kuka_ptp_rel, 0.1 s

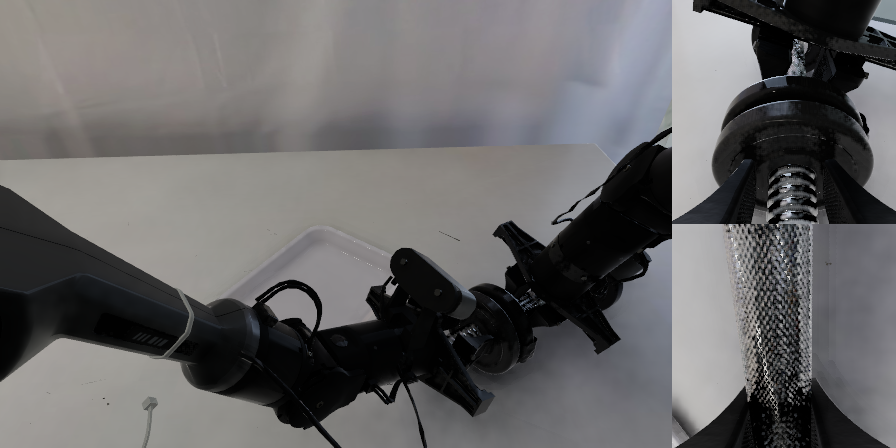R joints -1 108 -55 32 35 34, 356 -250 40, 22 23 -95, -83 -47 -31, 25. L joints -63 124 -65 0 -33 -5, 307 -170 69, 48 -79 -39, -85 -52 0, 37. Camera -10 -43 462, 79 2 -61, 0 -100 -4

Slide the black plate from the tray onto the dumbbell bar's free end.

R: PTP_REL {A1 0.59, A2 -0.05, A3 0.64, A4 -0.56, A5 -1.24, A6 0.66}
R: GRIP(0.0)
L: PTP_REL {A1 0.01, A2 0.17, A3 0.18, A4 -0.03, A5 0.00, A6 0.12}
L: GRIP(36.2)
